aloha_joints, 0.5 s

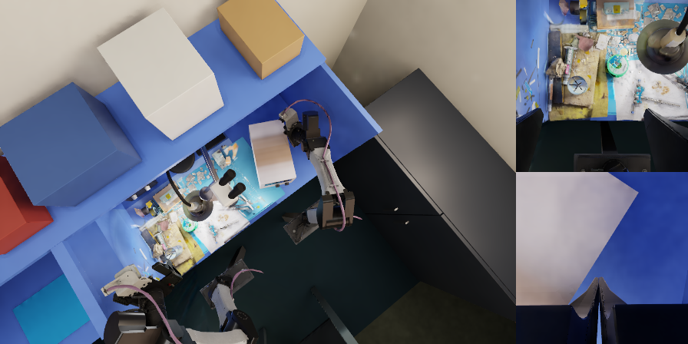R joints -29 89 62 -26 -24 -29, 356 -367 124, 67 9 -74, 13 -99 -1, 0. L joints 28 68 111 -87 21 18, 206 282 399, 77 -1 -64, 0 -100 1, 87. Camera 167 -63 1139, 13 -10 -99, -59 -81 0
[0.491, 1.185, 1.942, -1.513, 0.373, 0.320, 1.00, -0.507, 1.560, 1.081, -0.456, -0.418, -0.498, 0.00]

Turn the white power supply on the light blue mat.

[0.491, 1.185, 1.942, -1.513, 0.373, 0.320, 1.00, -0.502, 1.192, 0.840, -0.483, -0.326, -0.325, 0.02]
